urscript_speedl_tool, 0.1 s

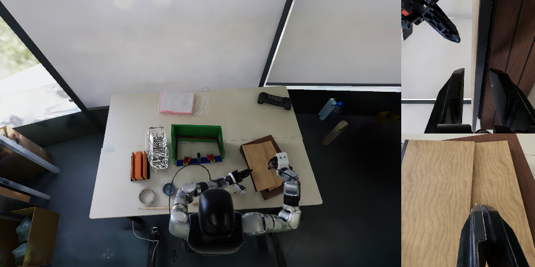R 351 1061 421, -18 64 75, 98 3 21, 0. L 236 1095 378, 93 1 37, -1 100 0, 26. Camera 1175, -2 87 49, 100 2 0

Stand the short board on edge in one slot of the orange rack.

speedl(in_tool([0.000, 0.000, 0.000, 0.00, 0.00, 0.00]), a=5) # right
rq_move(255) # right
speedl(in_tool([-0.002, -0.005, 0.028, 0.00, 0.00, 0.00]), a=5) # left
rq_move(171) # left
